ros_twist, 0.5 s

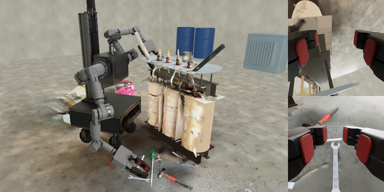R 499 -446 73, 87 8 -49, 9 -100 0, 54. L 298 464 706, 55 0 -84, 51 79 33, 106. Camera 945 -1737 1199, -32 88 -34, 94 34 0

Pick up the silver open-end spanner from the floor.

right_twist: {linear: {x: 0.006, y: -0.002, z: -0.028}, angular: {x: 0.00, y: 0.00, z: 0.01}}
right_gripper: {position: 0.049}
left_twist: {linear: {x: 0.000, y: 0.000, z: 0.000}, angular: {x: 0.00, y: 0.00, z: 0.00}}
left_gripper: {position: 0.106}
